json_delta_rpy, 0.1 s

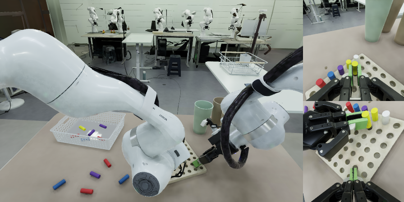R 399 -169 31, 4 65 -76, 79 -49 -38, 0. L 481 -89 56, 88 -29 -38, -32 -95 0, 12. Camera -87 -11 565, 88 4 -48, 5 -100 1

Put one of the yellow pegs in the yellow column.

{"left": {"position": {"x": 0.2, "y": 0.6, "z": -3.3}, "grip": 0.00}}
